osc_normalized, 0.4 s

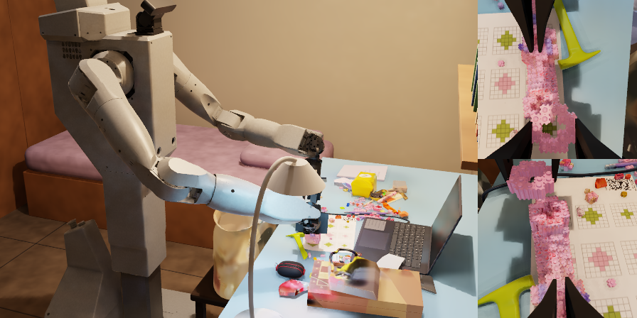R 672 -8 51, -7 81 -58, 100 9 1, 7. L 639 85 93, 4 -53 -85, -100 -10 1, 35. Base. Camera 944 -1680 905, -29 89 -34, 95 31 0

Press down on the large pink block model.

[0.000, 0.000, 0.000, -0.003, 0.003, -0.003, 0.86, 0.049, -0.043, -0.031, 0.000, 0.000, 0.000, 0.33, 0.000, 0.000, 0.000]
